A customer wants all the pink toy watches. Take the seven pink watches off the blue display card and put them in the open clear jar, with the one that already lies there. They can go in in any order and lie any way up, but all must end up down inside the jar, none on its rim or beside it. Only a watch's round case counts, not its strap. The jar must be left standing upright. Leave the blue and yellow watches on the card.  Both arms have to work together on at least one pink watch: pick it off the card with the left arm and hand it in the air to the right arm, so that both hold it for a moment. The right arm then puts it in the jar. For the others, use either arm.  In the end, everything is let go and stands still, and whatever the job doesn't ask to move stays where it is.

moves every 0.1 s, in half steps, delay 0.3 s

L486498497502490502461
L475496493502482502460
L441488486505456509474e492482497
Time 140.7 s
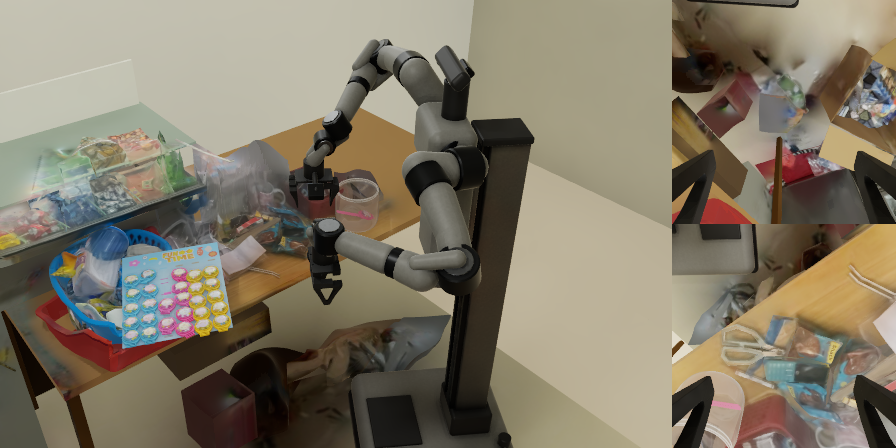C534 R481776675499600500400499491089e529690735 L488778583499600500514500401089e556721532

L416486480509434511495e490480497
L406480471509420515500
L412484473511418515500
L421486482513418515500
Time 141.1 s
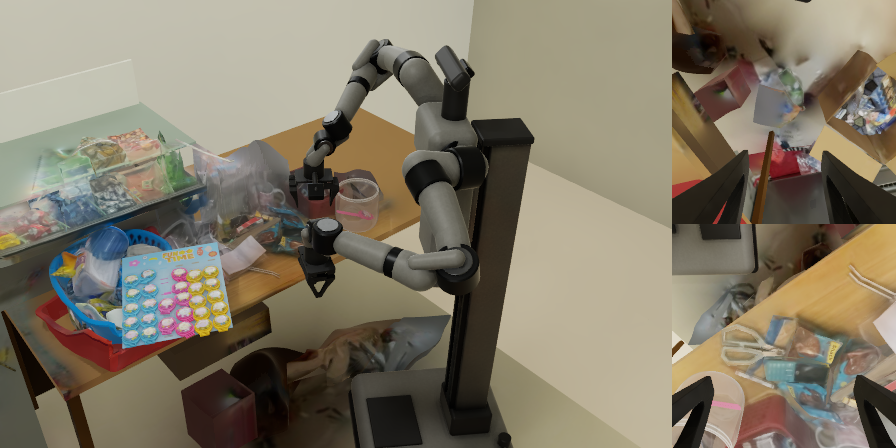C534 R481776675499600500400499491089e529690735 L481777583496600504535505406047e555721532

L429490489515418516500e485522511
L429486491513418515500e474520516
L427480487510420517500
L423474488514420518500
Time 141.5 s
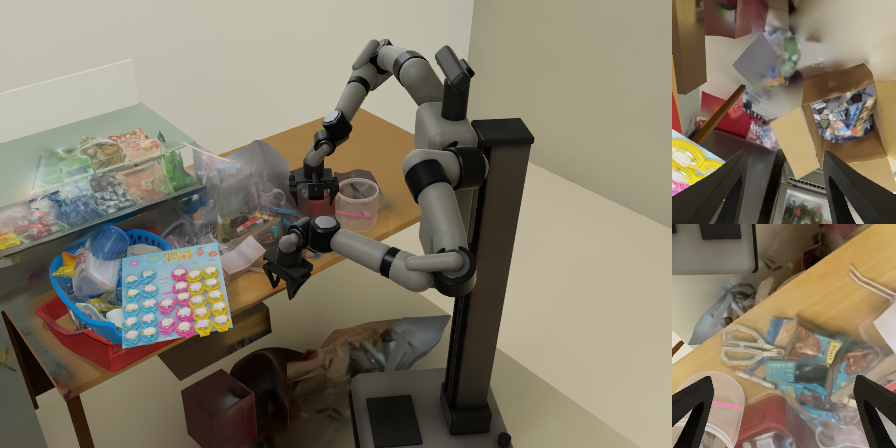C534 R481776675499600500400499491089e529690735 L463774577483598504581517444049e553723533

L429486489521420514500
L429488491535426515500e450530537
L426480493546432521500e456532538
L425482489550432521500
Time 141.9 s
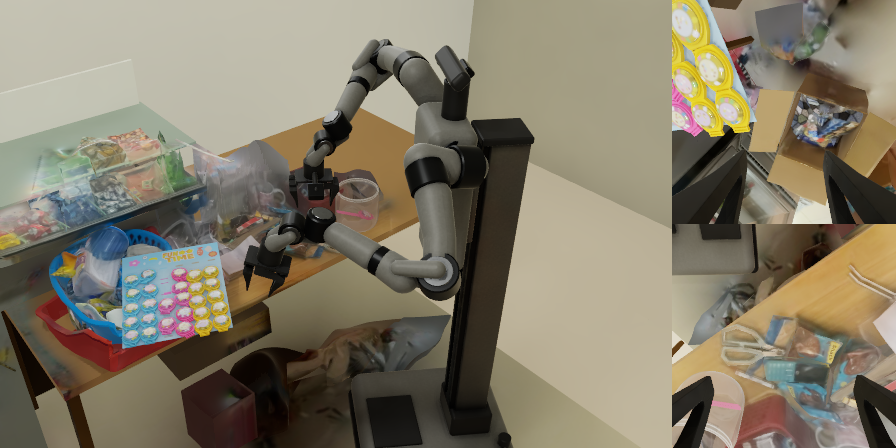C534 R481776675499600500400499491089e529690735 L448771573470595499595530500049e546731538

L424490493554434519500
L424506500557436518500
L422514496557434518500
L418524500557436518500
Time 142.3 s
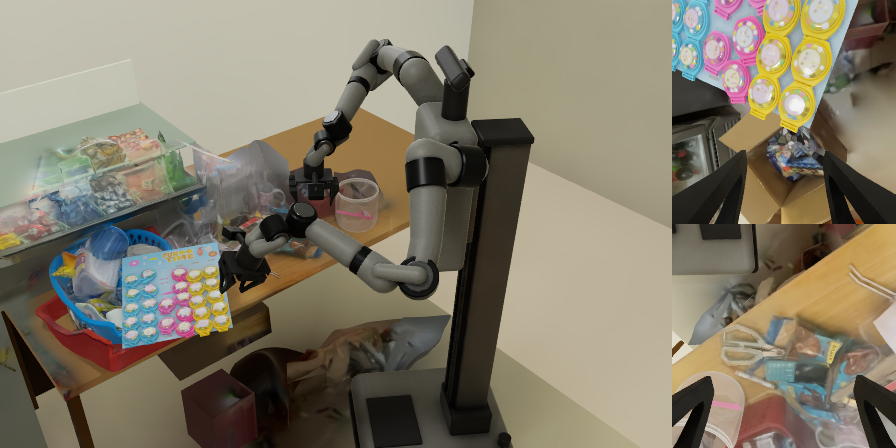C534 R481776675499600500400499491089e529690735 L433766569454588507576535555049e537739548

L415532502555438517500
L427540509545454514500
L440542516533470509500
L460528514520488506500
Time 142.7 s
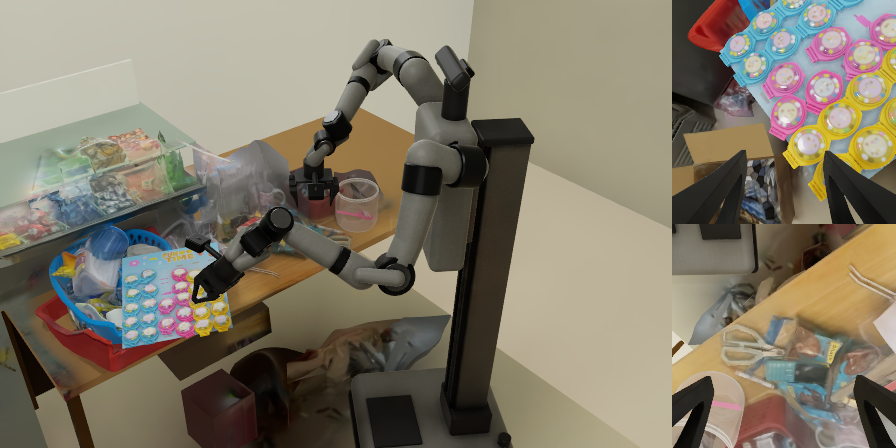C534 R481776675499600500400499491089e529690735 L416767563436576510535518592049e527751568

L475514512508498503500
L485500509
L491498505
L498504504
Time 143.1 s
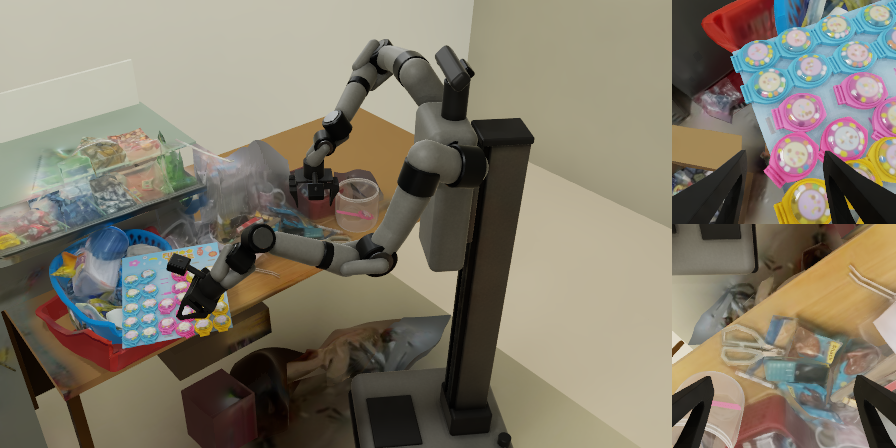C534 R481776675499600500400499491089e529690735 L406775563431571509515502599049e519752585

L500504502
L500502504
L500502504
L500502504
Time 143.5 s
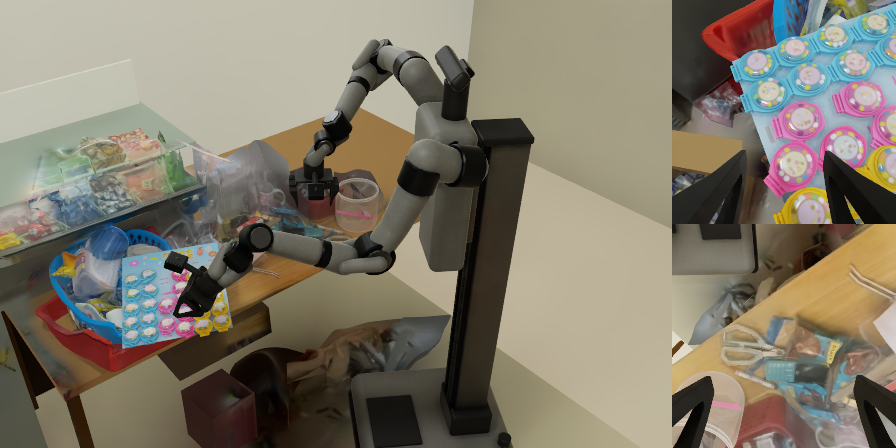C534 R481776675499600500400499491089e529690735 L405774564430571509516502599049e518751586

hold
hold
hold
hold
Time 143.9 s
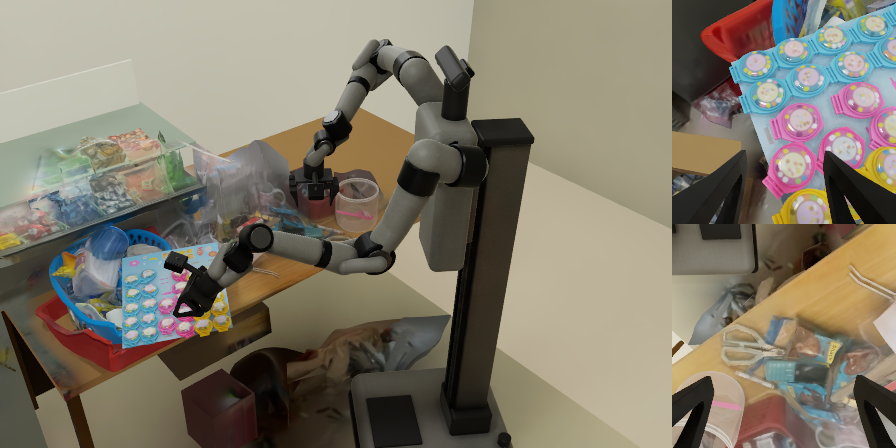C534 R481776675499600500400499491089e529690735 L405774564430570510516502599049e518751586

L498512502
L496522502500498500500
L494544503500492498500
L493562505502488498500
L501574512502490498500
L507572513502490498500
L511556507
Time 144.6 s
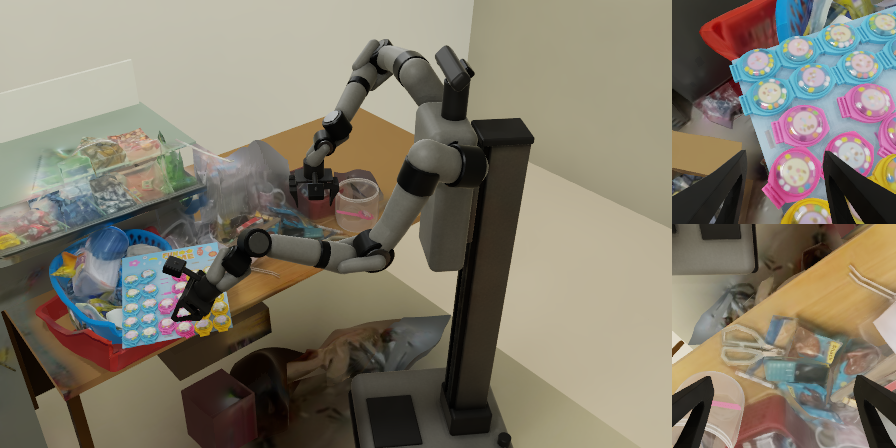C534 R481776675499600500400499491089e529690735 L403779564429570508513502599049e517751589

L516542506
L514528501
L516528502
L514528501
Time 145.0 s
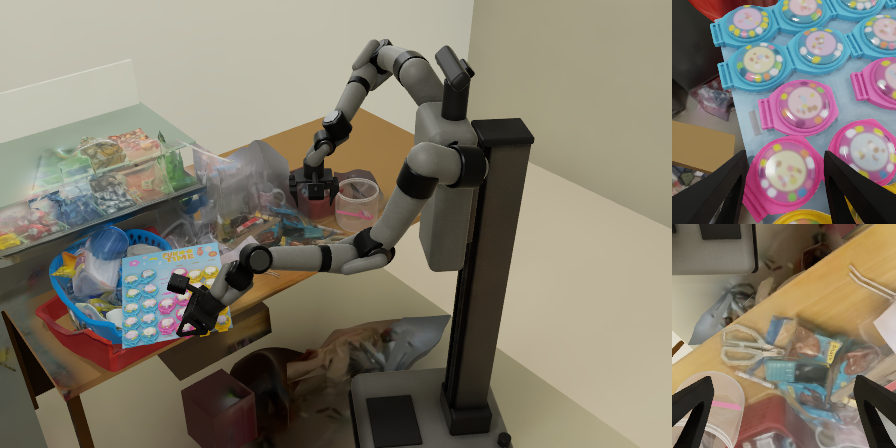C534 R481776675499600500400499491089e529690735 L404791566429570505508500600049e518753593

L514526499
L514526501
L514524501
L512524501
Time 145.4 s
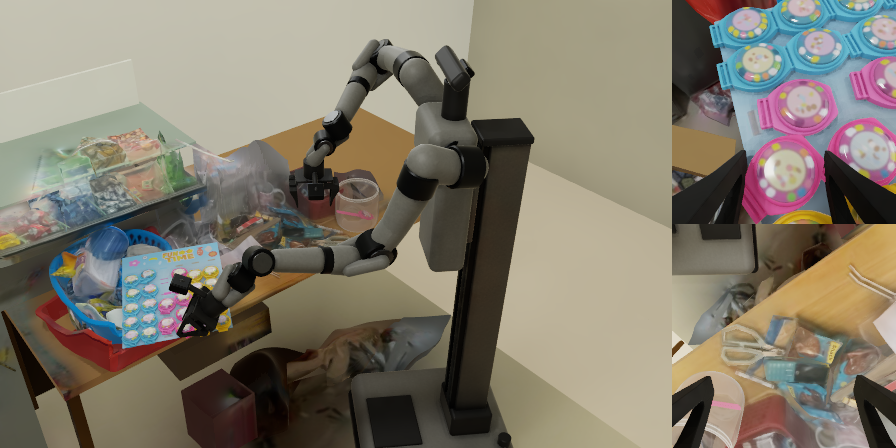C534 R481776675499600500400499491089e529690735 L404791566427569505508501600049e519754594

L514526499
L512524499
L512524501
L512524501
L512524501
L512524501
L512524501
L512524501
R498500500500502498460 L508514501500500496478
R496498500498502498460 L504506498500500496478
R488496497494506495463 L507506495498500496487
R484494498493510491483 L507506495498500496490
R480494498491514487500e485490488 L499494492498498496490
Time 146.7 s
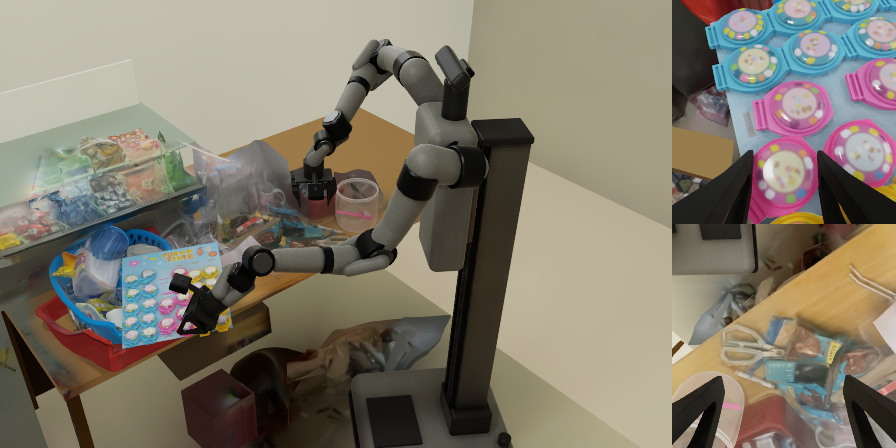C534 R481776675499600500400499492065e529690735 L404791566427568506508500600038e519754594

R479494490488516483500e481492486 L493484489498498496491
R467486489487518485500 L488460495
R465482488485518486500 L490440499498502500490
R477488490484518482500 L493438533497508508490
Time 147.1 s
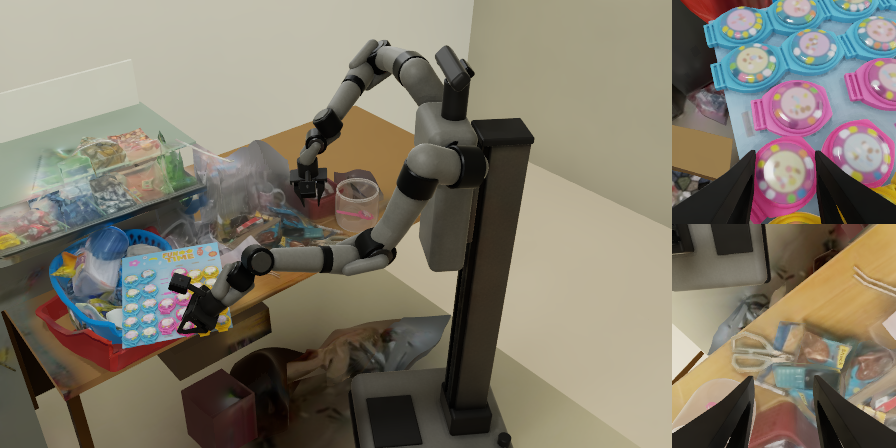C534 R479777675508600495400508500037e527691734 L404791567428569506508500600037e519754594

R479492492484518480500 L496444564496512516490
R481496490484518480500 L508464601500518518490
R481494488484518480500 L516478622502520518490
R483494488486520481500 L515472630504524524490
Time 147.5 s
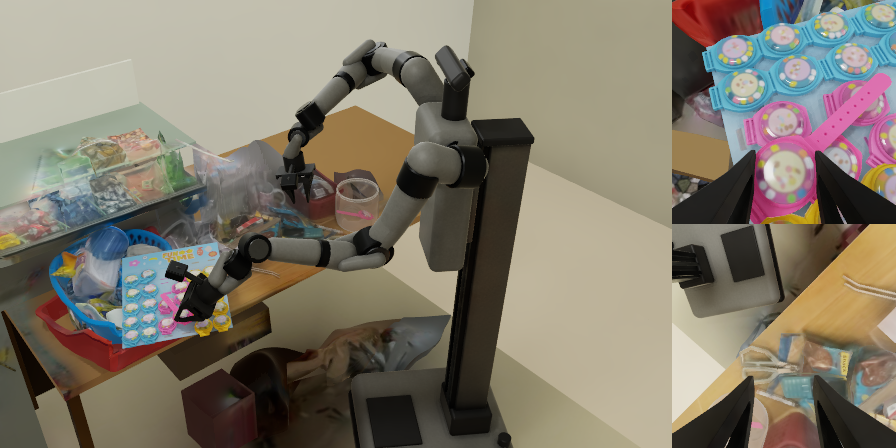C534 R471773674516597484402518513037e524691733 L402782571427568508511500599037e518753594

R481494490486520481500 L511458628503528530490
R481492492484520480500 L526462623505528531490
R481492492484520480500 L538470624505530531490
R481492492486520481500 L557478618505530531490
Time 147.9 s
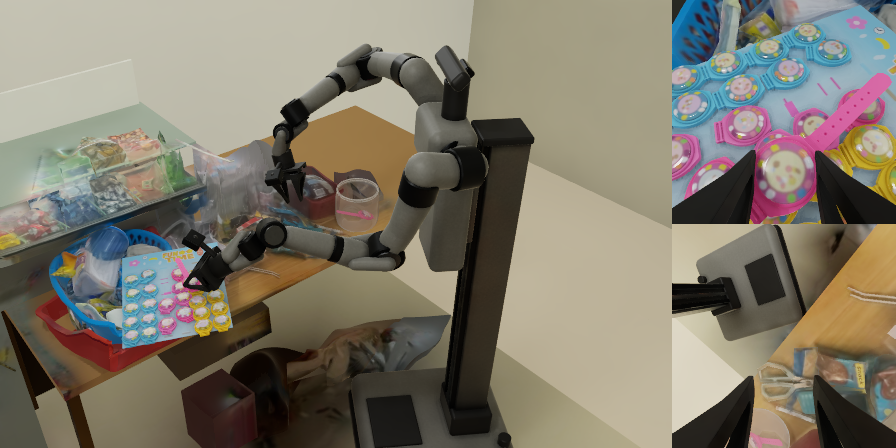C534 R467772673525593471408532523037e521694731 L405777597420556522527501596037e527761601

R481492490486520481500 L572486610505530531490
R479492490484520480500 L586492601503530530490
R479492490484520480500 L595498596503530528490
R479492490484520480500 L599498592503530528490
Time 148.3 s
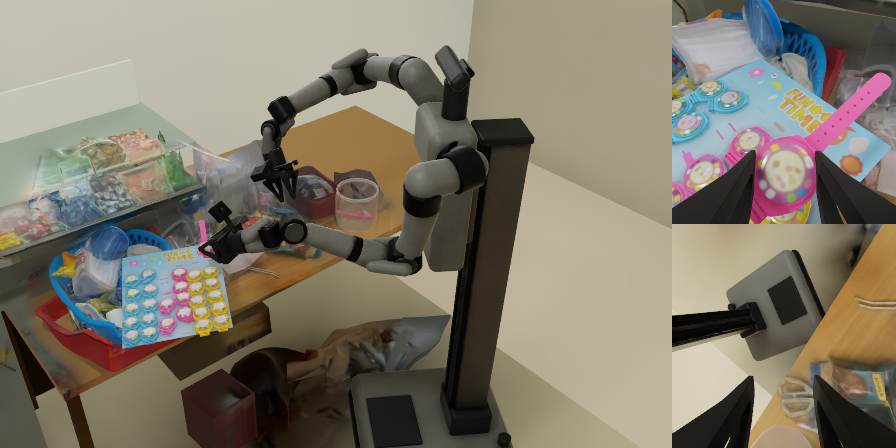C534 R463770672531585459417546532037e517697730 L413771623417536543547505588037e540768605

R477490488484520480500 L602500590503530528490
R475488487486518482500 L600498590504526524490
R477488488488516483500 L598498588502522522490
R487492489491508489500e487502487 L559494552501514514490e532502477
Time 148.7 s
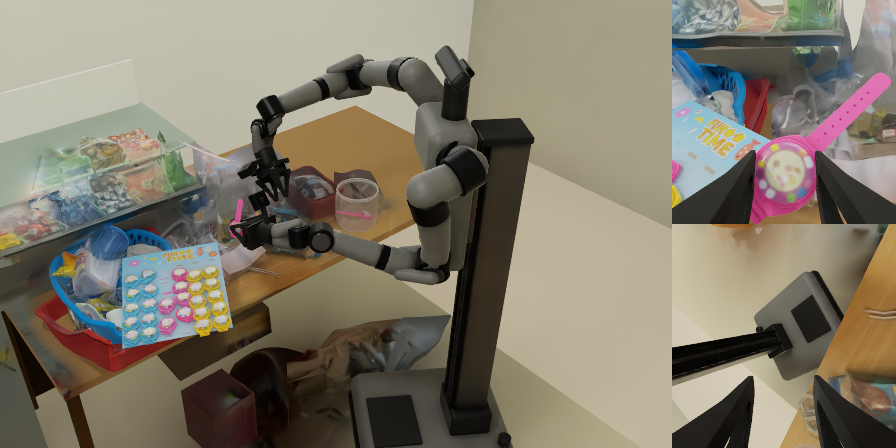C534 R458768671535576446429559538037e514700727 L432770644423518561563514576037e557774604

R489492491492506495500 L543498532499508510490
R495492493e494498495 L519492514499504508490e505500474
R491492493496504496500 L535486536499508510490
R488492495 L533492529499506508490
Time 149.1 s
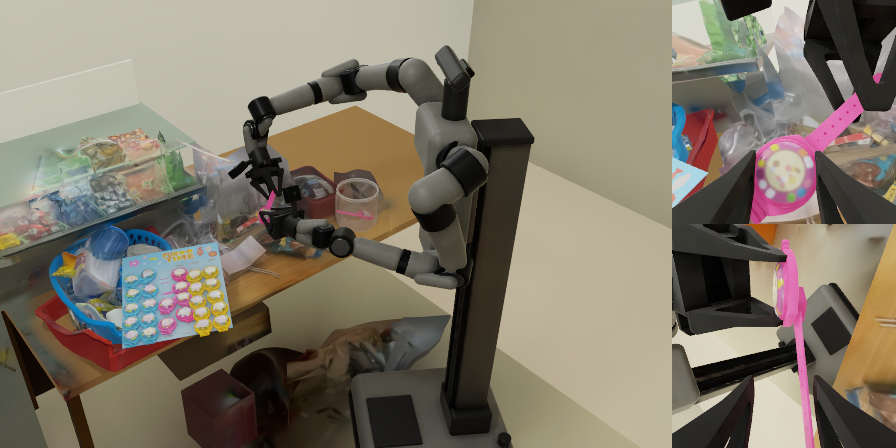C534 R454768670536569437439568540037e511703724 L448771658430507571571520567037e568775601

R493492493e495496493 L522492522499506506490e502498482
R496494496498502500500 L511496507
R498496500 L509494507
L505492507
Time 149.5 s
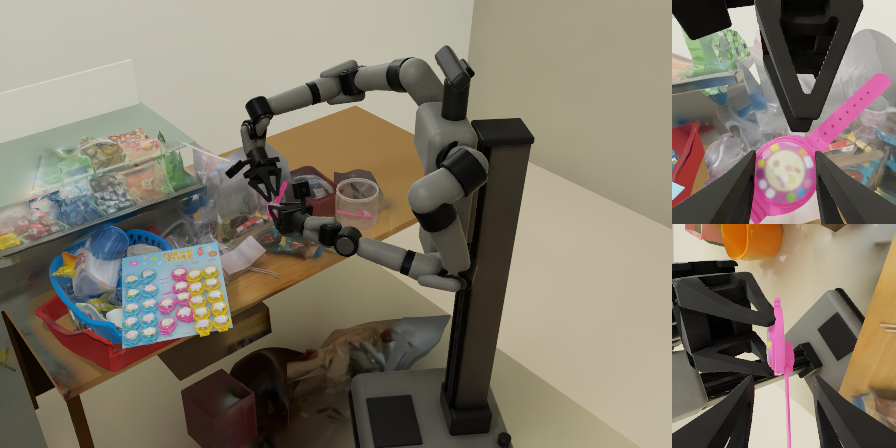C534 R453767670536566435442571540037e510703723 L453770664433504574573522565037e570775598

L500492498
L500494498
L500492498
L500494498
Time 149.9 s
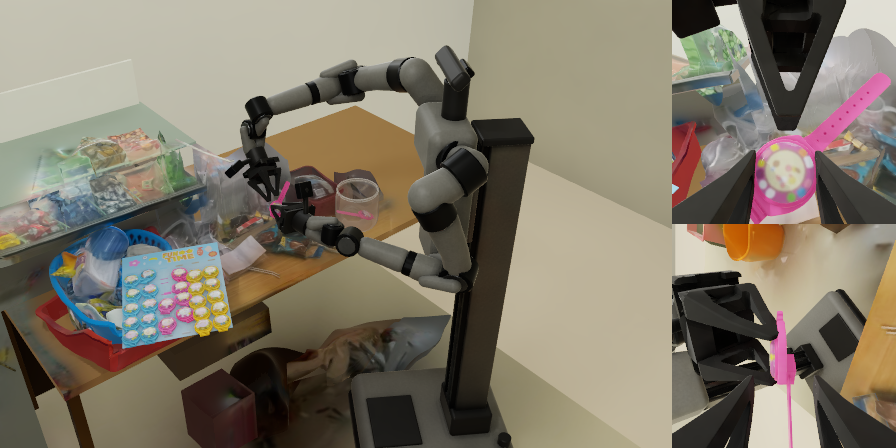C534 R453766669536566434442571539037e510703723 L455770665433504574573523564037e570774597

L500494498
L500496500
hold
hold
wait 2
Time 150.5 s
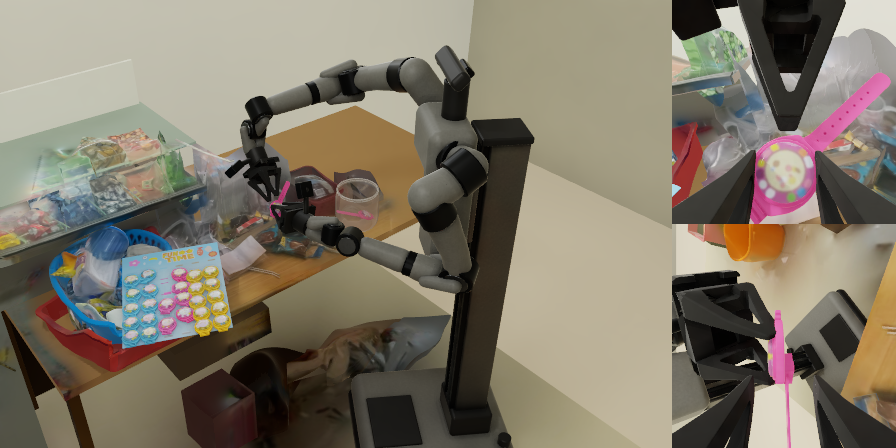C534 R453766669536566434442571539037e510703723 L455769665433503574573523564037e571774597

hold
R505506488
R510514477
R518524464
R526538458
R524532464
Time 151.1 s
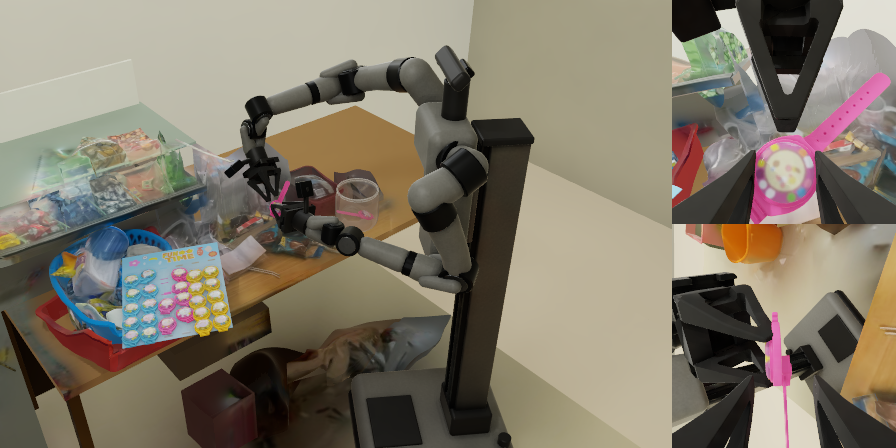C534 R452766668535567434442571540037e510703723 L455769665433503574573524564037e570774596

R517522474
R505508488500498500463
R503502492498498500463
R505500494498498500478
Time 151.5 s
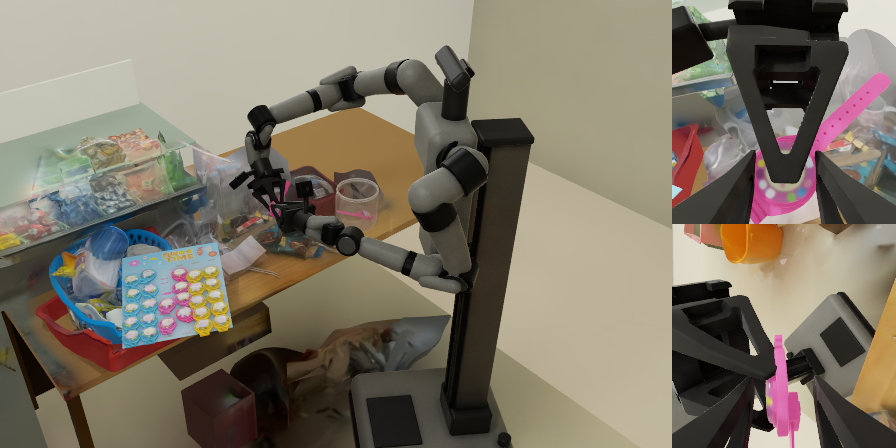C534 R456772662535567434442571540037e510707723 L455769665433503574573524564037e570774596

R500504500500498500491
R500504500502498500491
R500504500502498500491
hold
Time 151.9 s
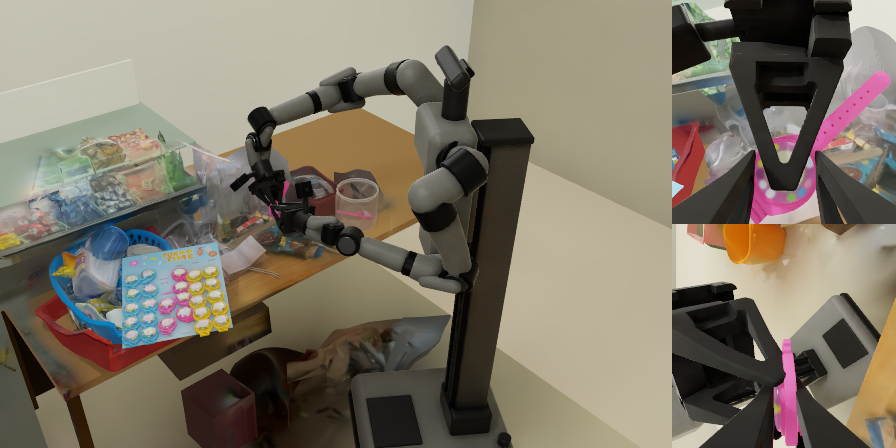C534 R457772661536566434442572539010e510708722 L455770664433504574572524565037e570774596

R500504500
hold
hold
hold
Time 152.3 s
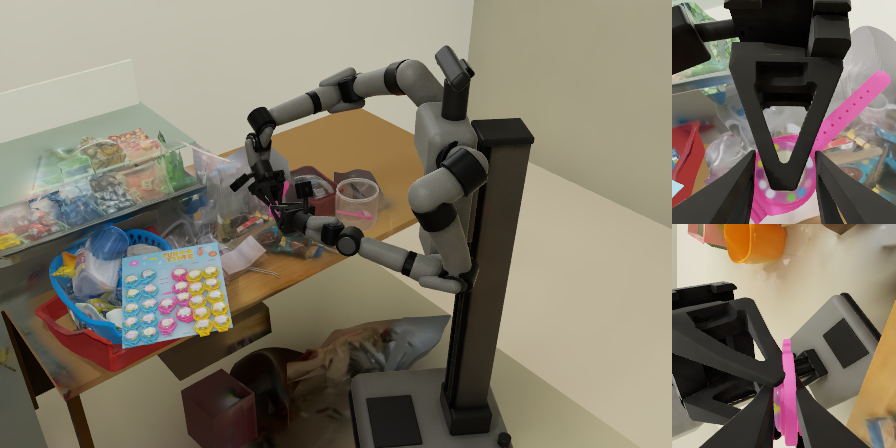C534 R457772661536565434442572539010e509708722 L454770664433504574572524565037e570774596

hold
hold
L500498502500502502515
L500498502500502502515
L500500500500500500511
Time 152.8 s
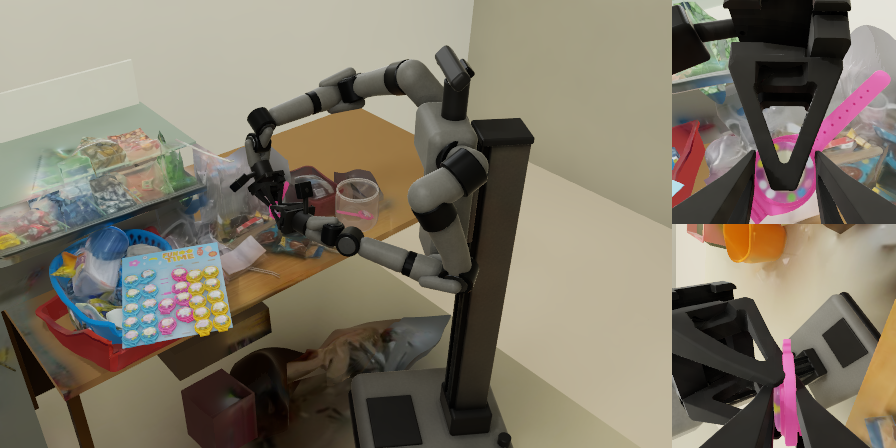C534 R457772661536566434442572539010e509708722 L454770664433504574572524565037e570774596

R502496496 L497508494
R502496496 L497506494
R500496498 L496506496
R500496498 L498504498
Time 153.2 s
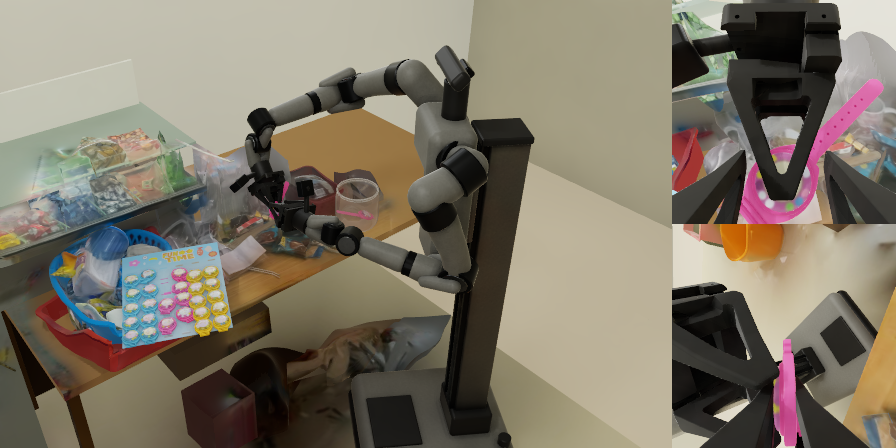C534 R456773661536567435442571540010e509708722 L455768665434502575573525564050e570774596

R495488508 L503514488
R490480517 L508522479
R490466541502500502491 L494528459498498496500
R489456567508500505491 L477528447497496492500
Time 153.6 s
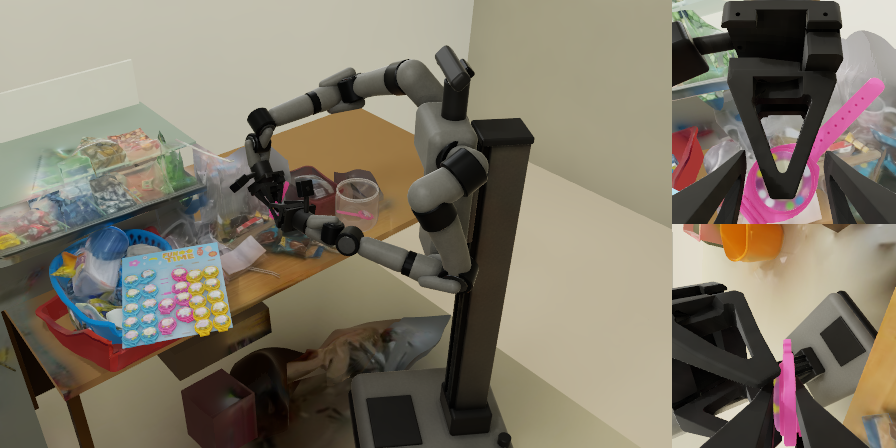C534 R456773661536566435442571540010e509707722 L455769665433503575573525564050e570774596

R523470589515498510491 L436514433492488481500
R557490594521494514491 L407500428489482473500
R584512605526494517491 L385476422489476469500
R591518614530496519491 L381468422489474467500
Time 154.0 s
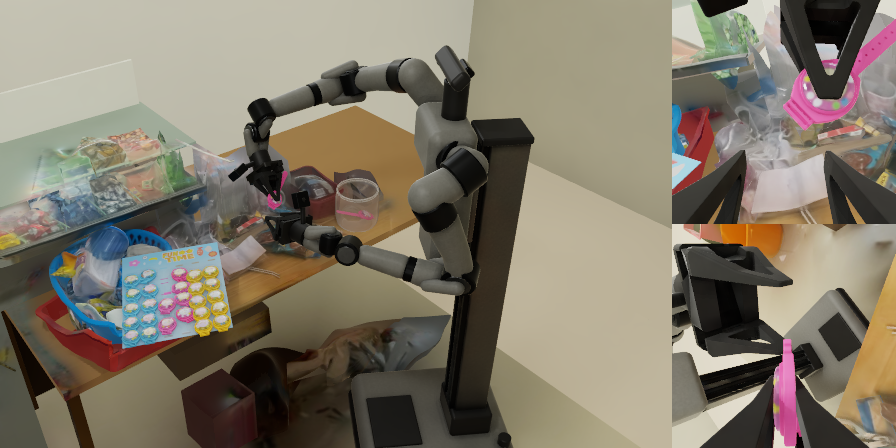C534 R456767669535568436440569540010e513702725 L451775656431509572572521566050e569774595

R599520612532496517491 L381476424485474464500
R599518612534494519491 L379484420484472462500
R596514610534492521491 L381486424484472462500
R593512614534494521491 L381482428485474464500
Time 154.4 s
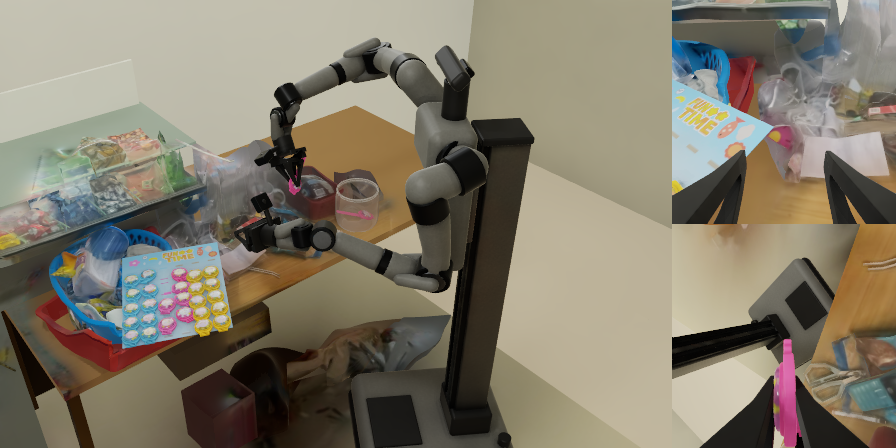C534 R471768688528583452428552547010e529689736 L430774640425533558564510576050e552772596

R593510616536494522491 L391494445487480471500
R591506614536494524491 L402504458488482477500
R588508607530494521491 L425518483492488483500
R588510605528494519491 L442526496493492487500
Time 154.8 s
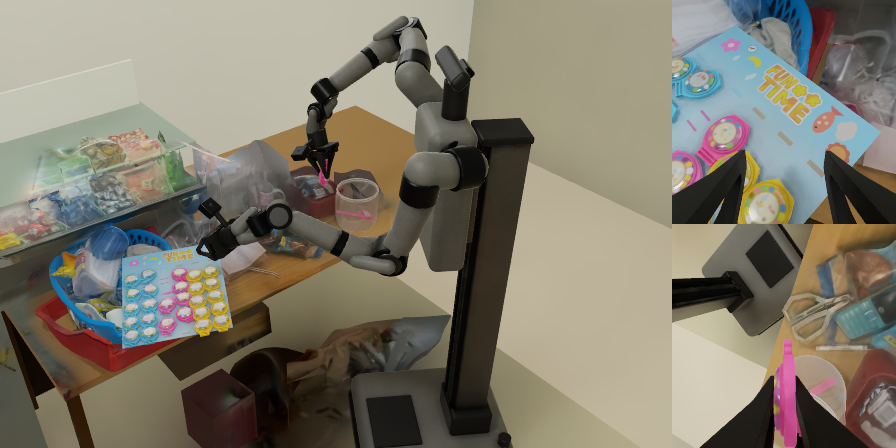C534 R491772707518594473419530551010e550674738 L407775624429559539549502587050e526759598

R572520586523496514491 L463518504495496493500
R558530564517498510491e536492485 L477508506
R529532535510498505491e512510501 L485498505
R506524517508500505491 L492498499
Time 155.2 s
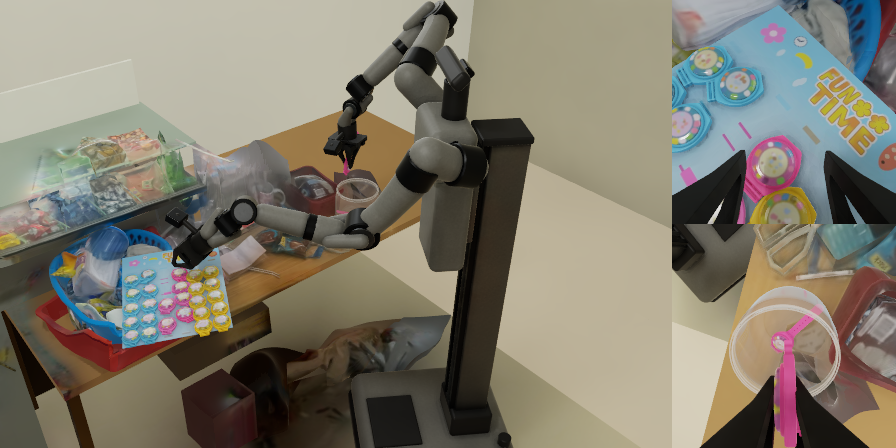C534 R508775727504600493414507550010e566663732 L394782619436570530542499591050e511745602

R481508504505496507491
R496504502
R504502504
R504502504
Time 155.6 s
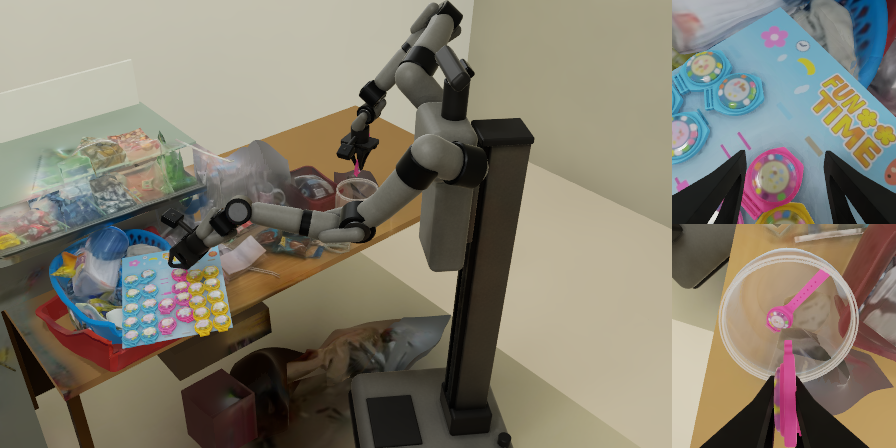C534 R514781733500600499413501550010e570662731 L392782620436570530542500591050e509741603

R503502506
R504500504
R502500504
hold
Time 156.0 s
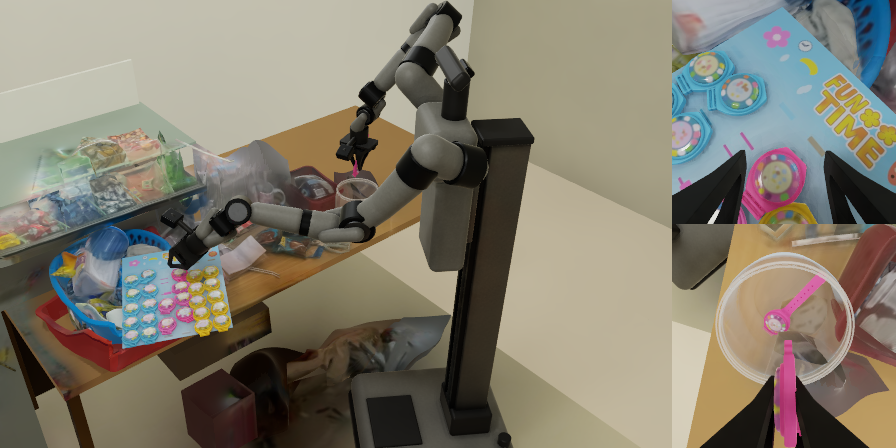C534 R514781733500600499413500550010e569663732 L392782620435570529542501591050e508741603

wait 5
L498510496500496498500
L499520492500492498500
L503536490500488500500
L509546491500486500500
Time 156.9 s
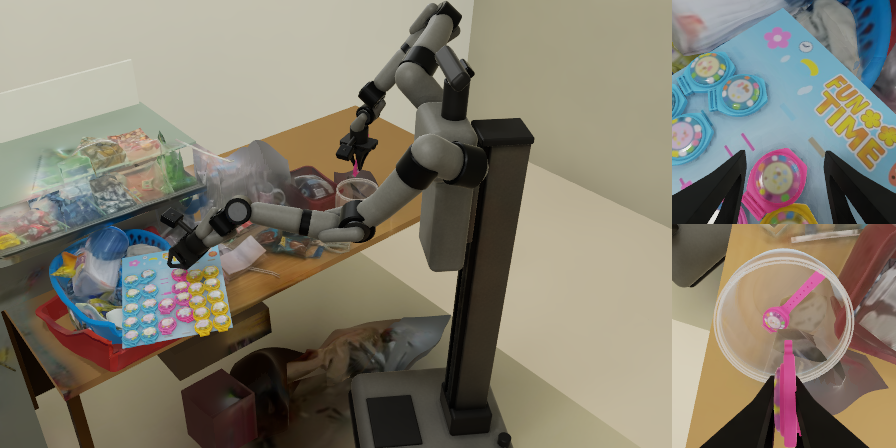C534 R514781733500600500413500550010e569663732 L392782619435570529541501591050e508741604

L519556496502492498500
L522552500
L516534500
L514524497
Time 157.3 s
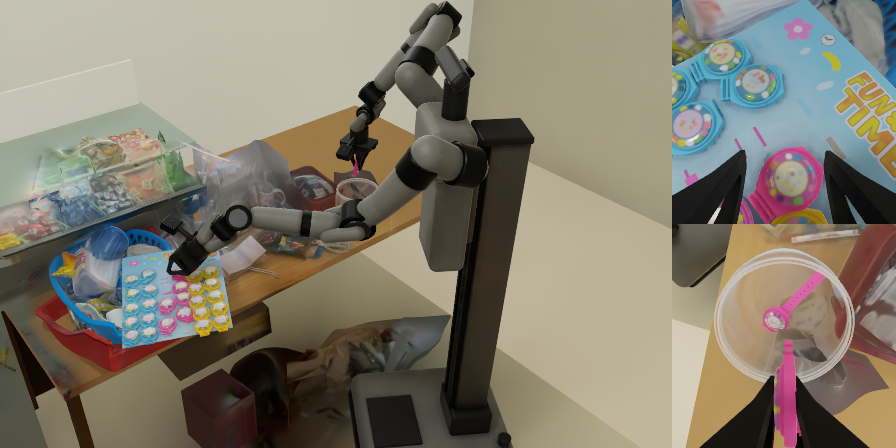C534 R514781733500600500413500550010e569663732 L391787617432570523534502594050e509741605

L512522497
L510520497
L510520497
L510520497
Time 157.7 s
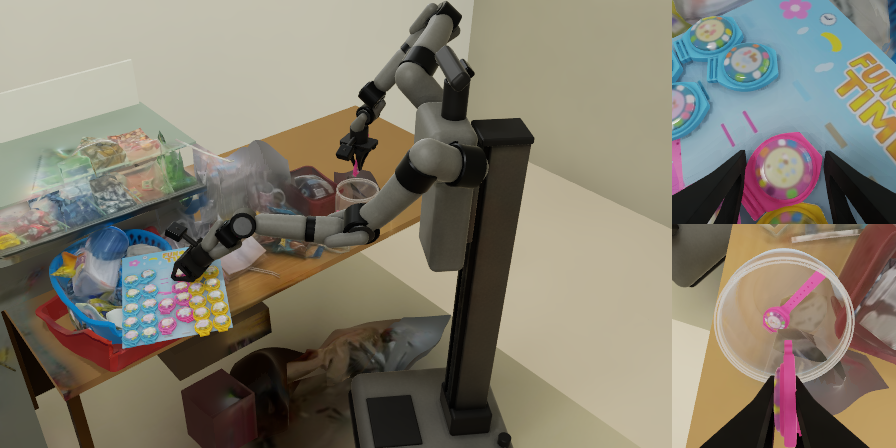C534 R514781733500600500413500550010e569663732 L393791618431569524534501594050e511744606

L510520497
L510520497
L510518497
L508516497
L508516497
L508516497
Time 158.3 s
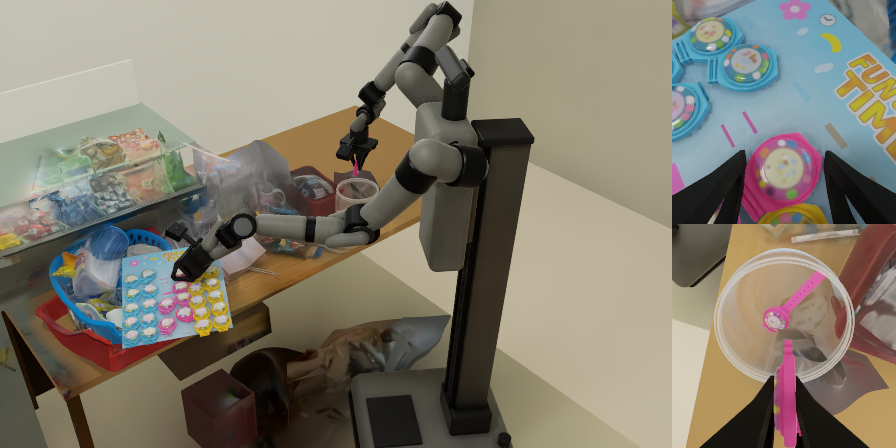C534 R514781733500600500413500550010e569663732 L393791618431568524534501594050e511745606

L508516497
L508514497
L508514497
L508514497
L508514497
L508514497
L508514497
L508514497
R500516498 L504510496500498496477
R500530498 L502506498500498496477
R498568496 L503506494498498496487
R501598492 L503506490498498496491
R503622486 L501502492498498496491
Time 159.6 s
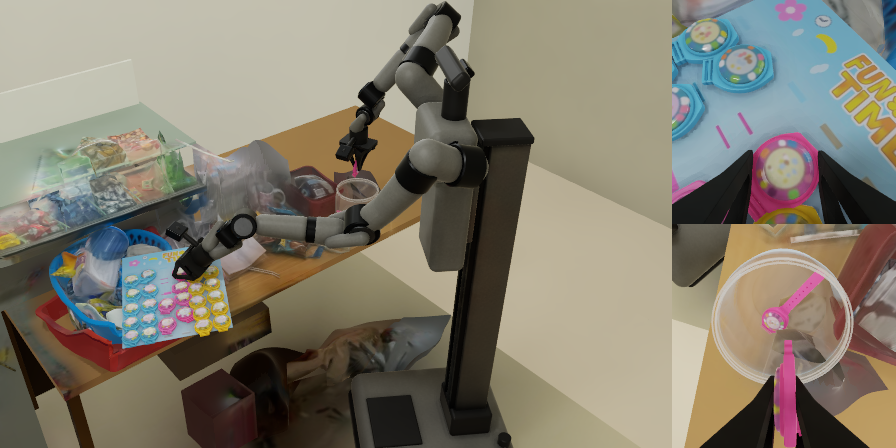C534 R513782734500600500413500549010e567664733 L393791619431568525534501594039e511745606

R503626486 L497496492498498496491
R501610490 L491484491
R495590489 L485472492
R484558494 L486456497
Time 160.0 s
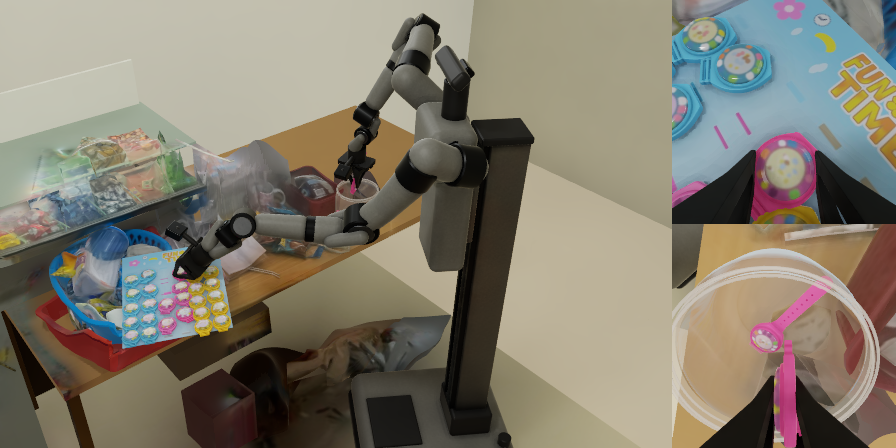C534 R513801735500600502413499549010e555675738 L393791619432569525534500594037e510744606

R488538495 L487438505
R494518495498500502514 L492436521501504510490
R494506495498500502511 L492436535502506516490
R503498490498502504509 L505450549502508516490
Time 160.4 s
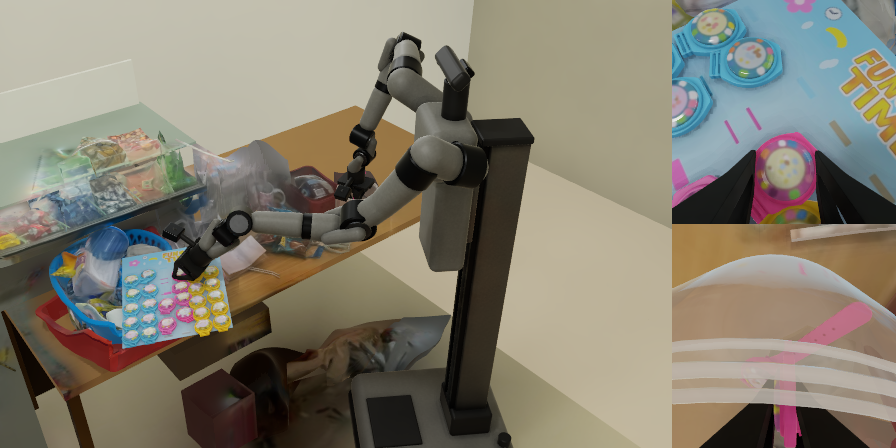C534 R513817734501600501413501549010e545687740 L393790617435572523533499594037e509742606

R514494485 L512454558504510517490
R511480487 L516446564506514521490
R511470495 L518444562508514521490
R499436506 L530450561510516523490
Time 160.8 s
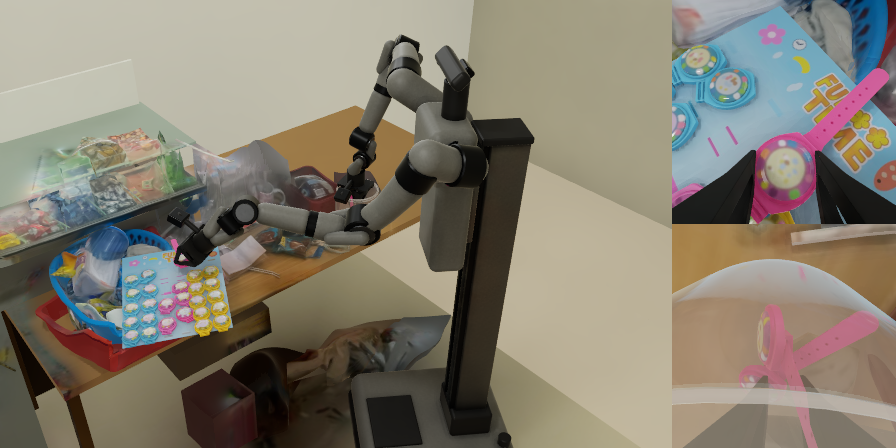C534 R512818734500600500413500549019e545688740 L394782624431567526537501593037e513747607

R495408506 L540454560510516525490
R489382507502500502519 L551460555509518527490
R485370505504500500519 L557466550509518527490
R462382478494504497511 L562470544509520527490
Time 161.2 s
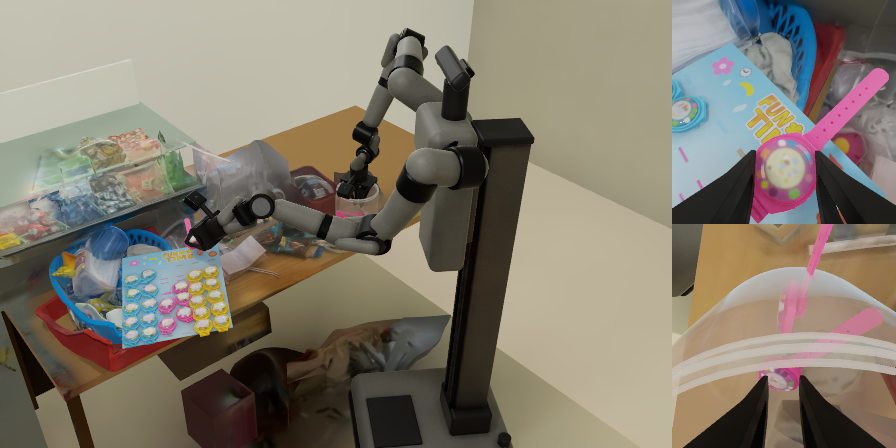C534 R515810731501600498413502549019e549682739 L401776636426557536546503589037e521755608

R442402454485508492500 L566472541509520529490
R415432425477508488500 L569474537509520529490
R409456403472508483500 L571476535509520529490
R402470390466508481500 L573476535509520527490
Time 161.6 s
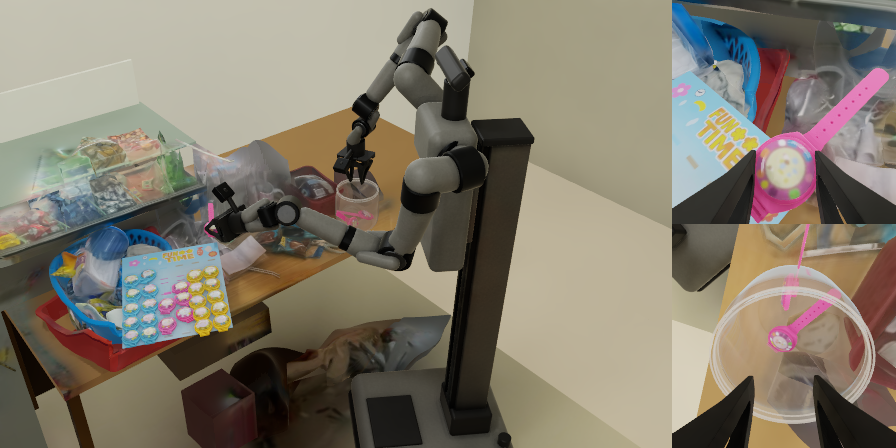C534 R511788729505600496414506550037e560670736 L414773646423542548556507583037e535765605

R404472396466510479500 L573476535509520527490
R404472396464508478500 L573474535509518527490
R406472390462508478500 L573474533508516525490
R408474390464510476500 L567474531508516523490
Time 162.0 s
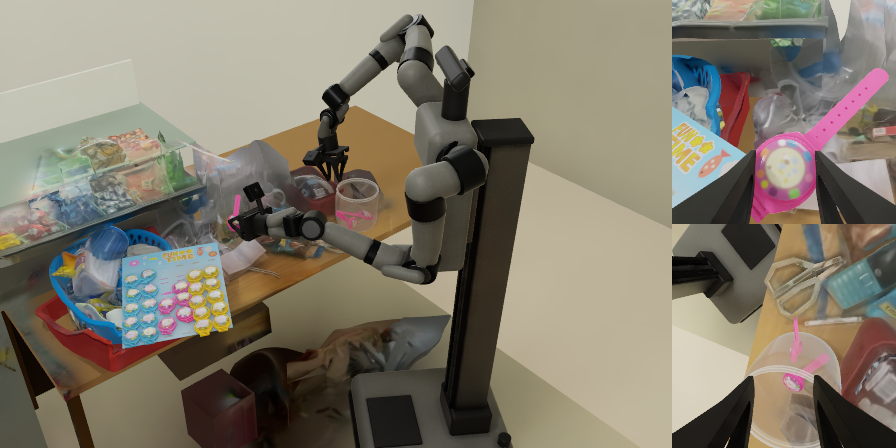C534 R493779712517596476420527553037e549675738 L429773653425526560565513575037e550771601

R408474390464508476500 L560474526508514521490
R414478391466508477500 L550474521506510519490
R416478395470506481500 L546470523506508517490
R428480411477504486500 L531470513505506515490
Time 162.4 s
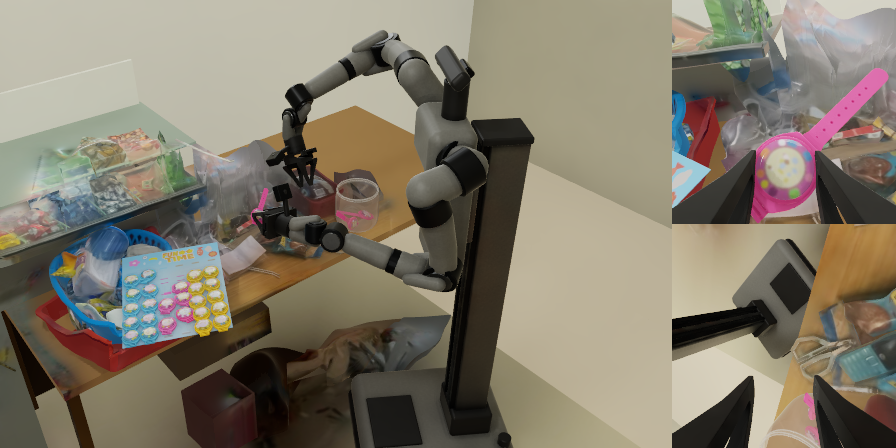C534 R473772693528584453430551550037e530687736 L444773660430513570571519568037e562774597

R439482426483502490500 L523470510503504512490
R459486450488502495500 L512470505503502510490
R469484467494502499500 L506470505503500510490
R485488484 L498472500501500508490
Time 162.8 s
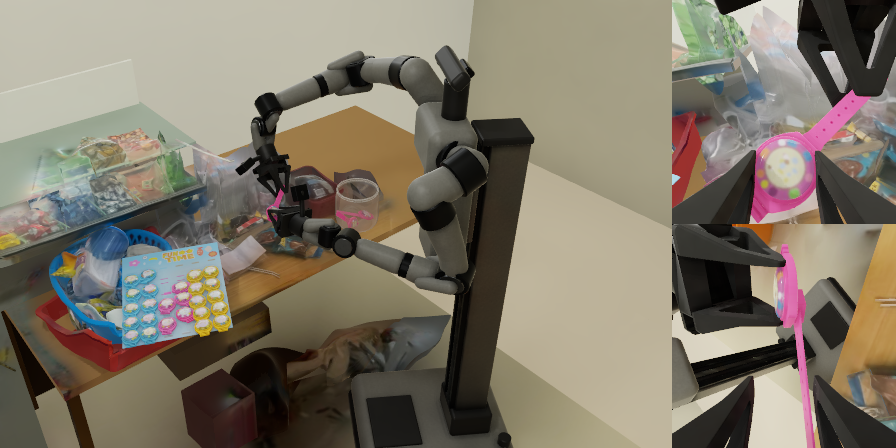C534 R458769675536569437441569542037e514698727 L453773664433507574574522564037e568774595

R492494497 L494472499499500508490
R496496500 L492472497499500508490
R496496500e498490496 L492472497501500508490
R496496500e498490496 L492472497501500506490
